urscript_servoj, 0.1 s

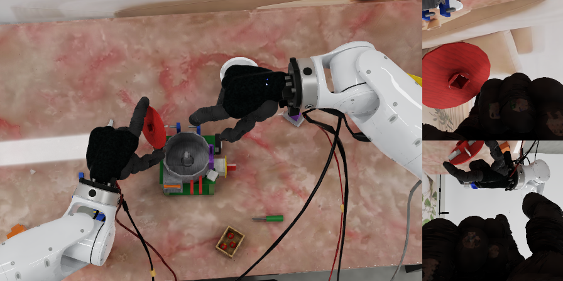R joints -18 -34 20 -95 -2 -55 12, 395 -49 414, -53 58 -62, -46 -81 -37, 36, tips 7 -122 200, 5 -171 199, 8 -122 129, 21 -120 123, 32 -118 111. L joints 46 -34 -3 -114 24 40 38, 471 83 249, 48 -70 -52, 83 18 52, 81, tips -39 95 192, -34 197 197, -1 122 126, 9 123 120, 18 125 100. Camera 79 -20 1214, 34 -3 -94, -9 -100 0
servoj([-0.3228, -0.5870, 0.3531, -1.6540, -0.0328, -0.9533, 0.2061]) # right
rq_move(160) # right
set_thumb([0.007, -0.122, 0.200]) # right
set_index([0.005, -0.171, 0.199]) # right
set_middle([0.008, -0.122, 0.129]) # right
set_ring([0.021, -0.120, 0.123]) # right
set_little([0.032, -0.118, 0.111]) # right
servoj([0.7987, -0.5914, -0.0525, -1.9841, 0.4164, 0.7034, 0.6663]) # left
rq_move(39) # left
set_thumb([-0.039, 0.095, 0.192]) # left
set_index([-0.034, 0.197, 0.197]) # left
set_middle([-0.001, 0.122, 0.126]) # left
set_ring([0.009, 0.123, 0.120]) # left
set_little([0.018, 0.125, 0.100]) # left

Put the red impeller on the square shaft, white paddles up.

servoj([-0.3186, -0.6104, 0.2537, -1.5656, 0.2414, -0.8994, 0.2874]) # right
rq_move(152) # right
set_index([0.006, -0.171, 0.199]) # right
servoj([0.9163, -0.7277, -0.1008, -2.0048, 0.3745, 0.7895, 0.8419]) # left
rq_move(76) # left
set_index([-0.035, 0.197, 0.196]) # left
set_middle([-0.001, 0.122, 0.125]) # left
